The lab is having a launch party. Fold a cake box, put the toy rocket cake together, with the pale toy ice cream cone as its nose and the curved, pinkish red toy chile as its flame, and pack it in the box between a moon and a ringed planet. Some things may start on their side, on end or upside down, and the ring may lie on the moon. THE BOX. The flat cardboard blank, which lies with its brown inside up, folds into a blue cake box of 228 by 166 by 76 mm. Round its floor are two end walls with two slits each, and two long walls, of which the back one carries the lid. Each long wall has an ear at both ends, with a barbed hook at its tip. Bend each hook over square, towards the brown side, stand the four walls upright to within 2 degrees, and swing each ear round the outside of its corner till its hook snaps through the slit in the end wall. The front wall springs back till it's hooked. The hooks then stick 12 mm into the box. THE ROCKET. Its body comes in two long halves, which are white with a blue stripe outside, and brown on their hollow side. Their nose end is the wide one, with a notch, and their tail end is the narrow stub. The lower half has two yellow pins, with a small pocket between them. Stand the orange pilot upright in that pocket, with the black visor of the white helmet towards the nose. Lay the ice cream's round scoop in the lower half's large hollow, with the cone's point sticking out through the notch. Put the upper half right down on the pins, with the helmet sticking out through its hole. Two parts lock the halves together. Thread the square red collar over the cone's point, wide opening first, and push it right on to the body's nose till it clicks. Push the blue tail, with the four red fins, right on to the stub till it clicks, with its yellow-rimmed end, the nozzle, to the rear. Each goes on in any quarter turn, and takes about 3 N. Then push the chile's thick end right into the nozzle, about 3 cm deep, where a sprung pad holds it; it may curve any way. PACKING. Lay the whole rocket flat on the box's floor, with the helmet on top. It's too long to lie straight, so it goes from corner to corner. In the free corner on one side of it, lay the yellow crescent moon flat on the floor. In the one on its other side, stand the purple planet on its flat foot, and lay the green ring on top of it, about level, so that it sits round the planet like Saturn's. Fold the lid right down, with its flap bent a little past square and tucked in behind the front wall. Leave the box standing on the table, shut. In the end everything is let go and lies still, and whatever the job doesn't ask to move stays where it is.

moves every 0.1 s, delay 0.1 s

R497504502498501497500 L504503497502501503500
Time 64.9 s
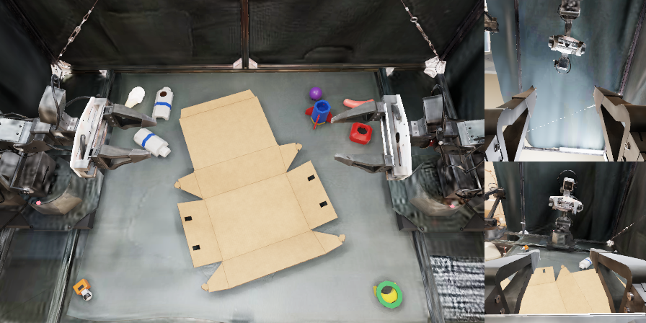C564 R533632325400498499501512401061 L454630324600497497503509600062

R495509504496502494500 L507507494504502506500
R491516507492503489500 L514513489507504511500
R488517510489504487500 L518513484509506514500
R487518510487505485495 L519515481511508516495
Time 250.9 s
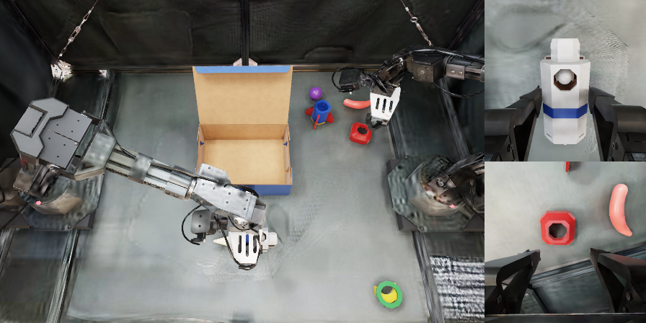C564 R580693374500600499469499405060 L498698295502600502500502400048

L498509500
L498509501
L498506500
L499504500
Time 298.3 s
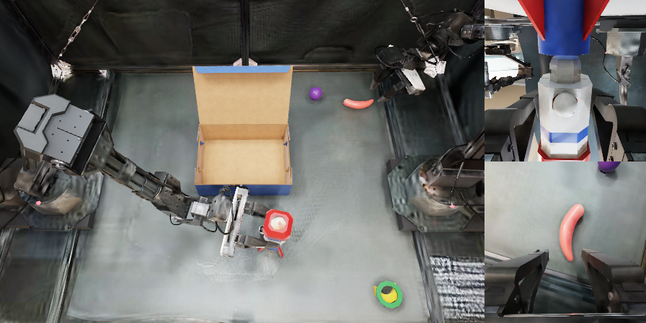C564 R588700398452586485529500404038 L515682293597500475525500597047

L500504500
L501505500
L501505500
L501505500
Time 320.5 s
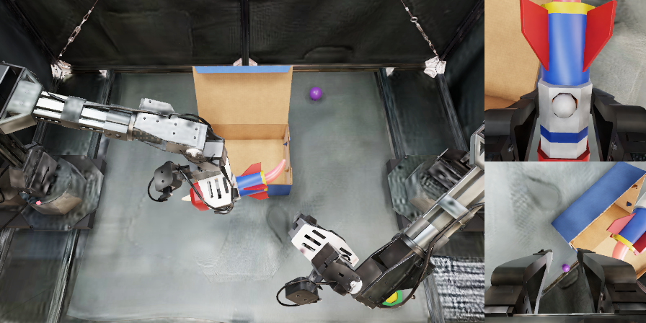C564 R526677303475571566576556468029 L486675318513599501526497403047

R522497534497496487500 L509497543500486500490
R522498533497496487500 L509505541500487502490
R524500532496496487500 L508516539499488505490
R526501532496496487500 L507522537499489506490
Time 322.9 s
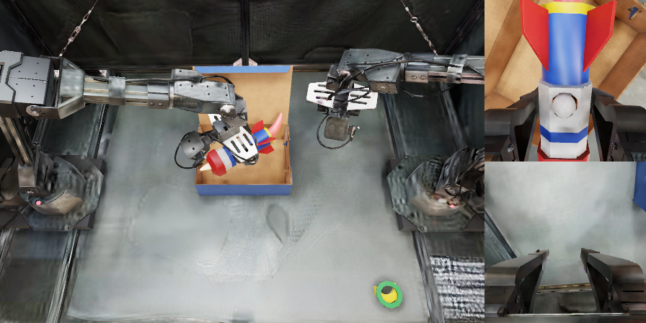C564 R552682371515598514597489477040 L491683344503600503553501415047

R498513538492499502506
R499511527494500501500
R498510527495499502506
R496512530495497503506
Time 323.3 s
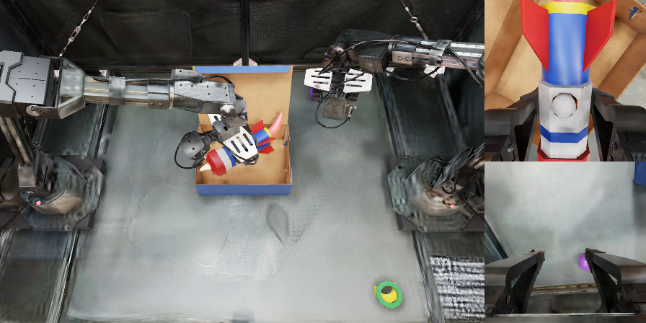C564 R551684382513599507597489480050 L491683344503600503553501415047

R497513537495497504500
R499510526497499503500
R497510525497499503500
R495510525497497504500
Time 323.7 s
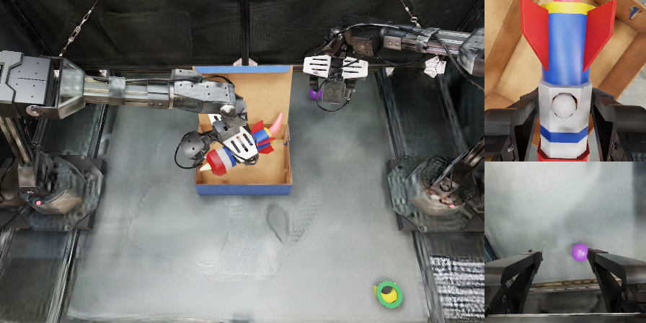C564 R550687392509600503598492484054 L491683344503600503553501415047

R496511528498497504500
R498509524498498503500
R498508518498498502500
R498507515
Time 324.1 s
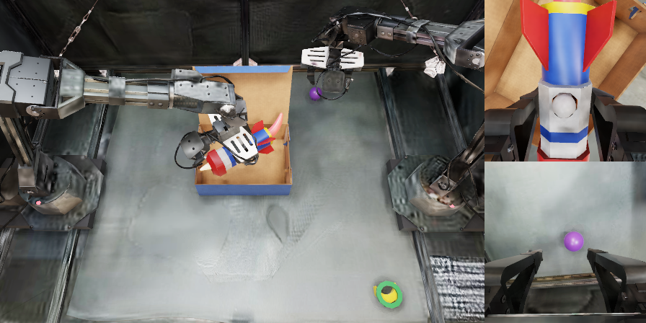C564 R549690402504600501599496488054 L491683344503600503553501415047

R500506512499499502500
R500506509
R500505508
R499505508499499501500
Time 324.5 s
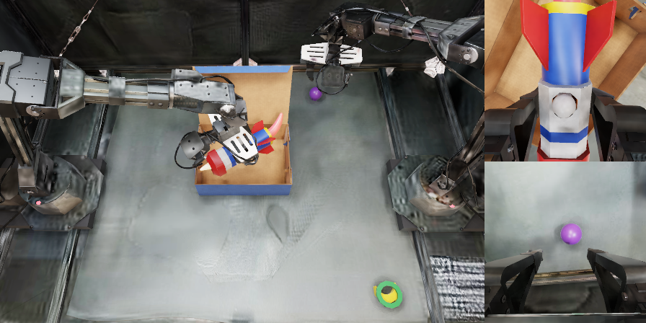C564 R549691405503600501599497489054 L491683344503600503553501415047

R500505508
R500505508499499502500
R501504505
R500503502
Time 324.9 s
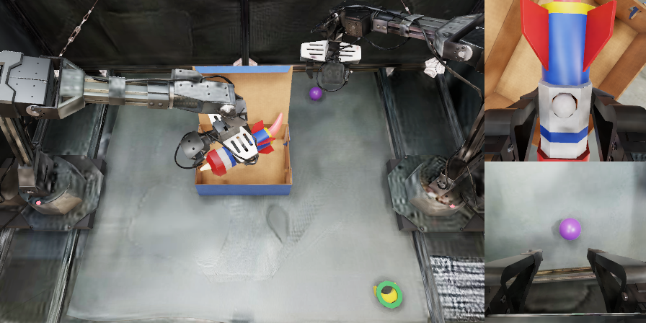C564 R549692408501600501600499491054 L491683344503600503553501415047

R499502501
R499502500
R500503500
R500503500
R500503500
hold
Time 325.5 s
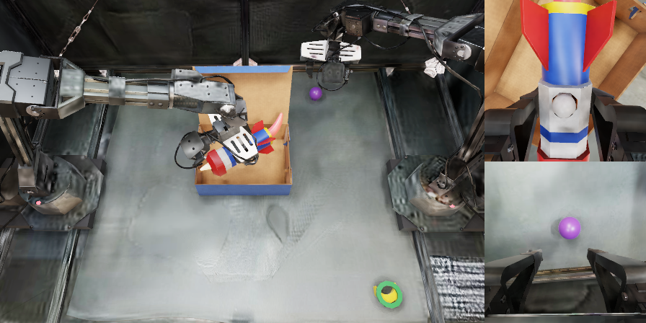C564 R549693408501600501600499491054 L491683344503600503553501415047

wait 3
L500504501
L500507501
L500519501
L499529500500499501490
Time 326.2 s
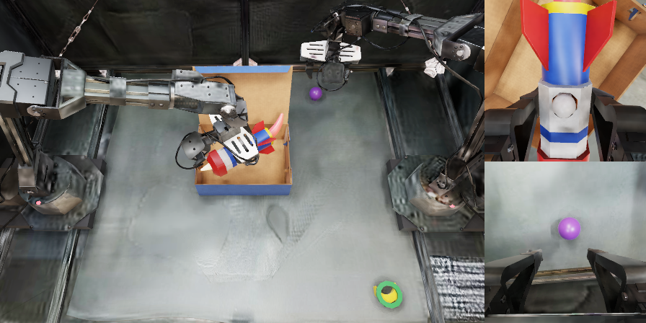C564 R549693408501600500600499491054 L491684344504600503553501415047

L497534500
L497533500
L496527500
L497522500
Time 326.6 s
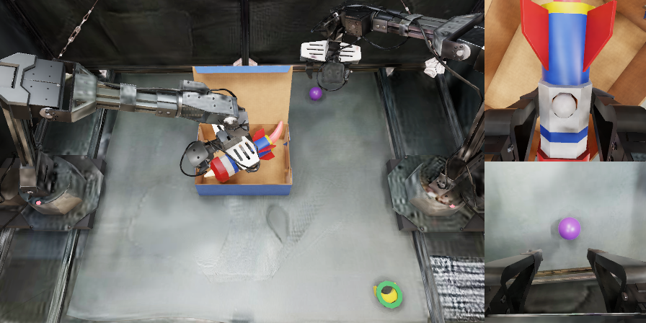C564 R549693408501600500600499491054 L492694344504600503553501415047

L496519500
L496517500
L496515500
L496510500
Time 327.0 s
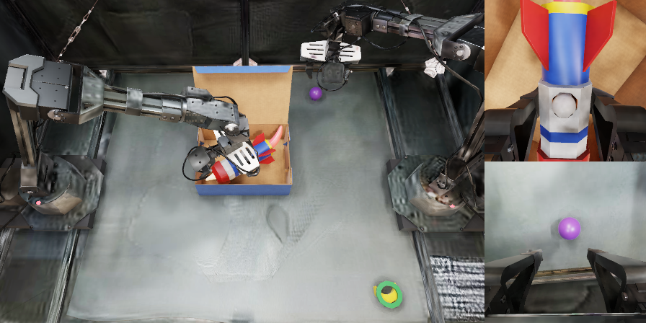C564 R549693408501600500600499491054 L492699344504600503553501415047

L495510500
L495511500
L496511499
L495511500
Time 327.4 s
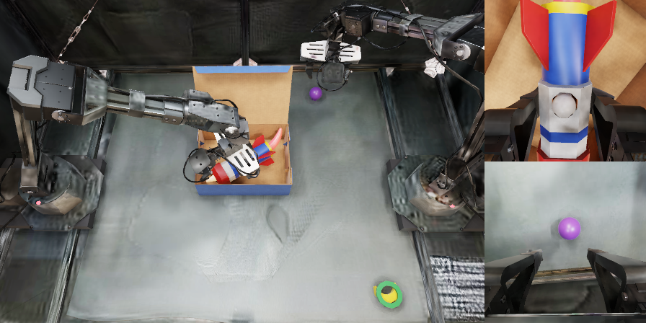C564 R549693408501600500600499491054 L492702344504600503553501415047

L495510499
L495507500
L495505499
L495504500
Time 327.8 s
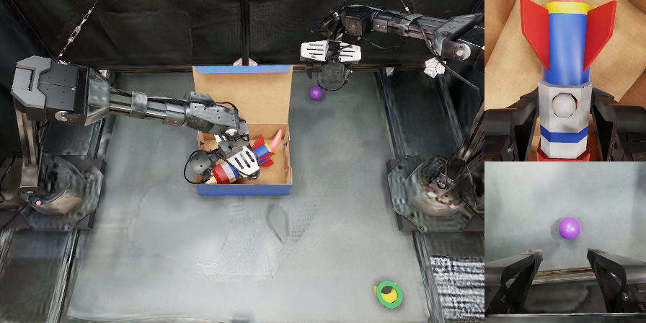C564 R549693408501600500600499491054 L492704344504600503553501415047

L495504499
L495504500
L497503500
hold
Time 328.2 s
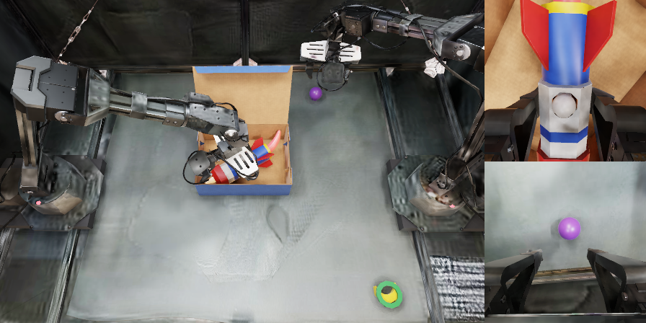C564 R549693408501600500600499491054 L491704344503600503553501415047

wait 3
R498504495
R495508492
R495514490 L500500500500500499514
R494517488 L500500500500500499505
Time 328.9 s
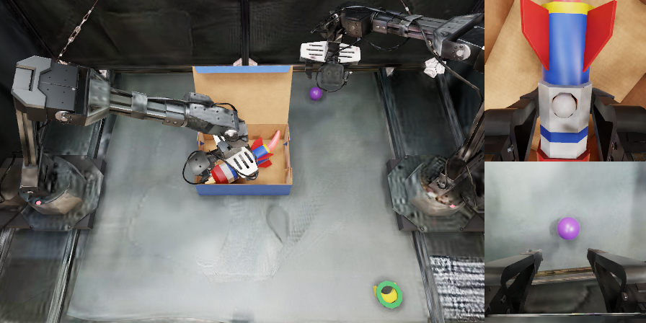C564 R548694408500600501600500490054 L491705344503600503554501416049

R497519490 L500499499500500500505
R498518492 L500498499
R500520494 L500495500
R500522495 L500493500
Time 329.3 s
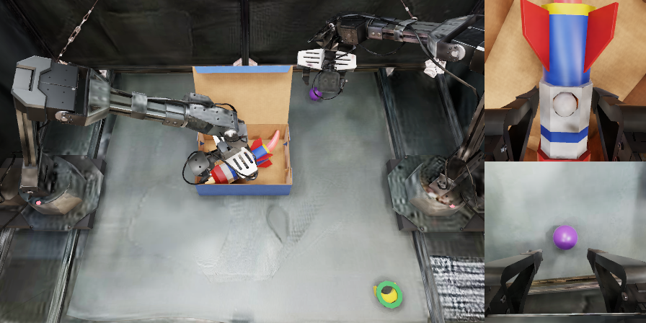C564 R547699407500600501600500490054 L491705344503600503554501416055

R500523495 L501483500
R500521495 L502474500
R500517495 L504464500
R500512495 L504460501
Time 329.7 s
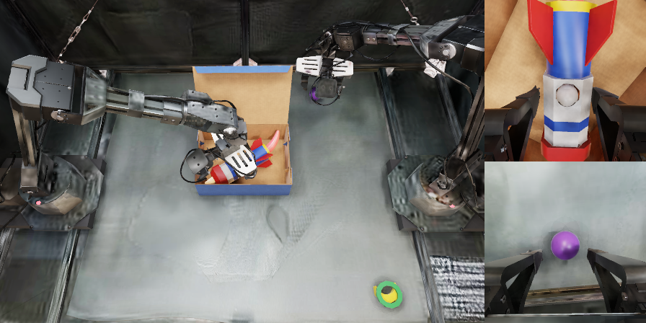C564 R547705407500600501600500490054 L490701344501600503554502416055

R501508494 L502458500500500498500
R500505494 L500458501499499498500
R500504494498500499488 L490461504498493497500
R500504494498500499488 L480464508497487497500
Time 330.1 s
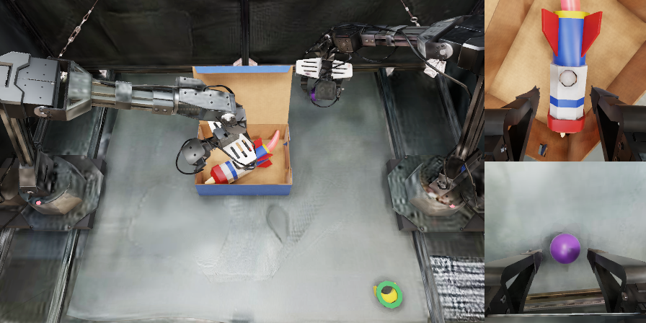C564 R547707407500600501600500490052 L489689345502600503555502417055

R500503495499500499480 L471469511496483497500
R499502495499500499486 L466475511495481498500
R500502496499500499492 L477484507497487499500
R500502496499499500485 L479486506497487499500
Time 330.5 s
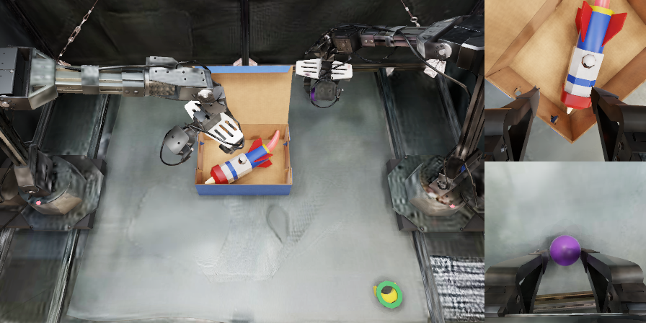C564 R547707406501600501599499490037 L480679348505600500571497429055

R500502496499500500485 L475485507496484499500
R499498497499500500485 L471482510495481498500
R499495497 L469483511495480498500
R499483496 L471485509495480498500
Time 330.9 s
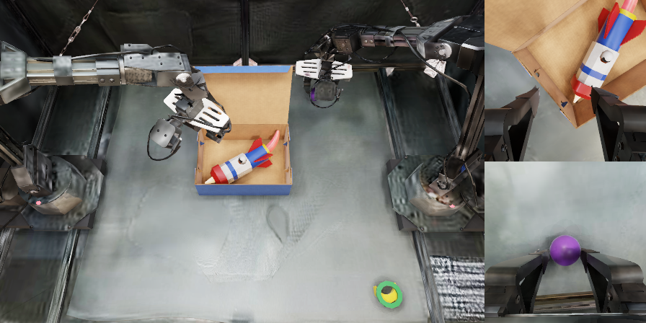C564 R547707406501600500599499490037 L471673351507600497584493446055

R500472496 L472486508495480498500
R500466488 L476489509495482498500
R500465480 L479491508495483499500
R500472478 L484494506496487499500
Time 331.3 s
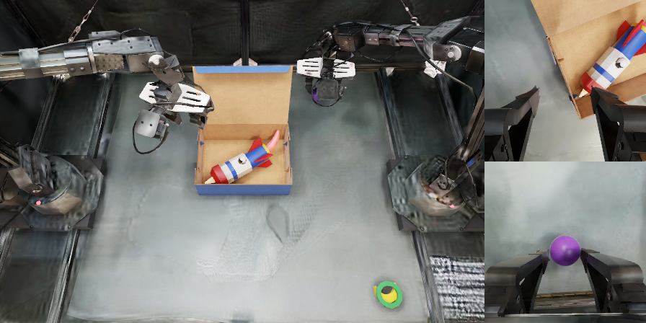C564 R547700400502600498600498490037 L461668355511599494595488470055

R501476473502499501490 L486494505496488499500
R503479470 L486495505496488499500
R503478466 L486495505496487499500
R502479465501499501490 L486496505496486499500
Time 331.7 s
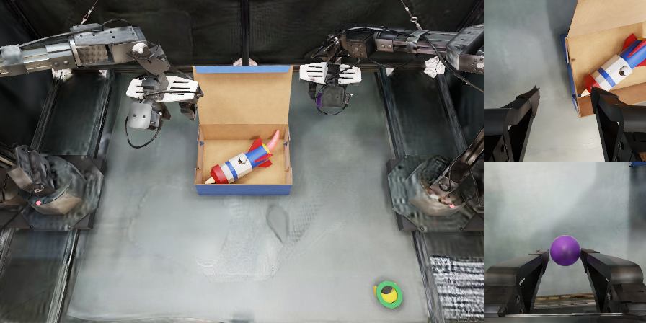C564 R548694390502600499600498491037 L456665357513599492598486484055

R501480464501498501490 L486496505496486499500
R501481464 L486496505496487499500
R498482464502498502490 L487497506496487499500
R496483464502498502490 L489499507496486500500
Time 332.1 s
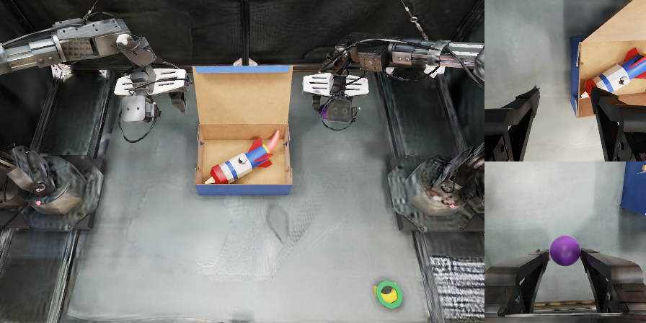C564 R548688376502600499600498493037 L451663359516598491599484501055

R494484465502498503490 L489499506495486500500
R489486466501498502490 L490499506495487499500
R484488467500497501490 L489499507495486499500
R482490469 L489499507495486500500
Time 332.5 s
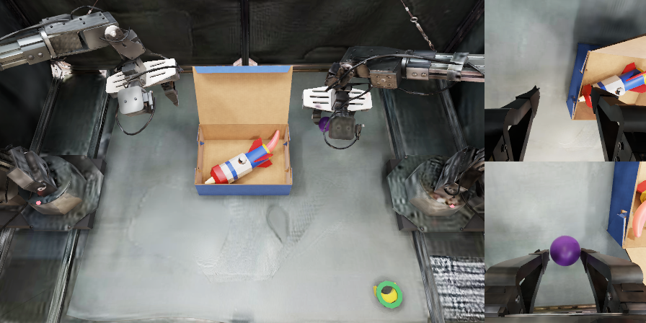C564 R545684363500600500600500496037 L447662362519598491597483519055

R475491472501498501490 L490500507495487500500
R469491475501498502490 L490500505495487500500
R466492477 L491500506495487499500
R464496480500498501490 L491501506495487499500
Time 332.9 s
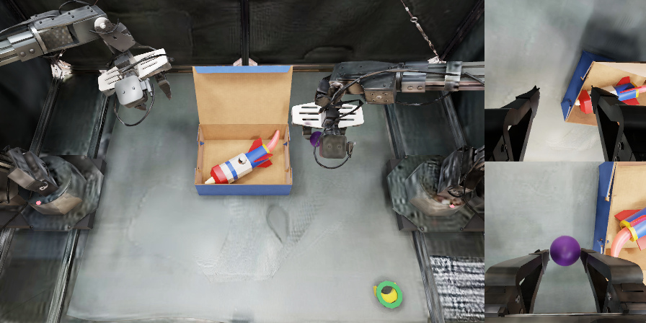C564 R537682352501600500600499498037 L443660365521597490592483535055

R462498481 L492501508495487500500
R461500482500499500490 L493502508495487500500
R460501483 L493502508495487500491
R458502484 L493502509495486500491
